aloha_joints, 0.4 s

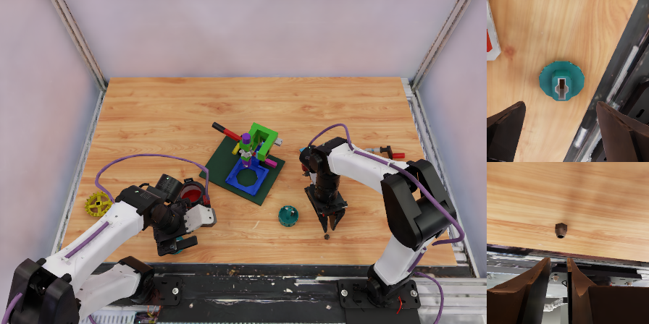R joints 30 99 62 -66 -3 14, 170 -188 55, -22 -7 -97, 26 -97 1, 19. L joints -27 59 35 -56 11 48, 130 229 63, 6 -26 -96, -97 -25 1, 73. Camera -172 22 954, 52 2 -86, 1 -100 -2
[-0.463, 1.021, 0.606, -0.981, 0.200, 0.841, 0.83, 0.516, 1.734, 1.079, -1.144, -0.047, 0.251, 0.22]

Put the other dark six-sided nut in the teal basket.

[-0.463, 1.021, 0.606, -0.981, 0.200, 0.841, 0.84, 0.517, 1.730, 1.059, -1.144, -0.058, 0.239, 0.21]
